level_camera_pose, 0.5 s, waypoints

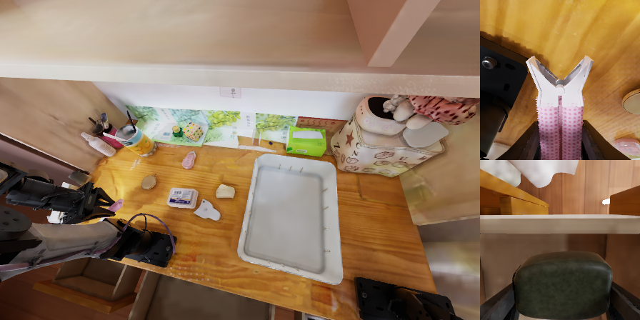R 318 621 -246, 24 97 -2, -19 2 -98, 58. L -442 464 103, 35 94 -2, -28 13 95, 27. Camera 744, -8 87 48, 100 9 0
R580655189524597498481502402058 L390616276535594498472513595027

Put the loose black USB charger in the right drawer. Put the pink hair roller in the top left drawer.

R580663187523597492481496402018 L370621248511599507481495598000
